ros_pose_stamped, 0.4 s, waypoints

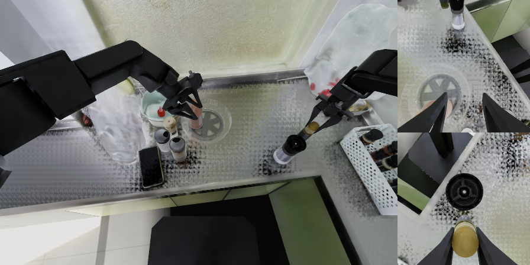R 509 -336 157, -32 38 -87, 76 64 0, 28. L 543 33 198, -22 -67 -70, -95 31 0, 45. Base. Camera 218 25 639, 49 0 -87, 0 -100 0
right_pose: {position: {x: 0.5091, y: -0.3364, z: 0.1571}, orientation: {x: -0.407, y: -0.877, z: -0.108, w: 0.232}}
right_gripper: {position: 0.0276}
left_pose: {position: {x: 0.5430, y: 0.0333, z: 0.1976}, orientation: {x: 0.541, y: -0.748, z: 0.226, w: 0.312}}
left_gripper: {position: 0.0445}
base: {forward: 0.0000, left: 0.0000, turn_left: 0.000}

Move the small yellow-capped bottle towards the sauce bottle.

right_pose: {position: {x: 0.5216, y: -0.3279, z: 0.1594}, orientation: {x: -0.430, y: -0.864, z: -0.111, w: 0.237}}
right_gripper: {position: 0.0000}
left_pose: {position: {x: 0.5429, y: 0.0335, z: 0.1975}, orientation: {x: 0.540, y: -0.748, z: 0.226, w: 0.312}}
left_gripper: {position: 0.0438}
base: {forward: 0.0000, left: 0.0000, turn_left: -0.001}
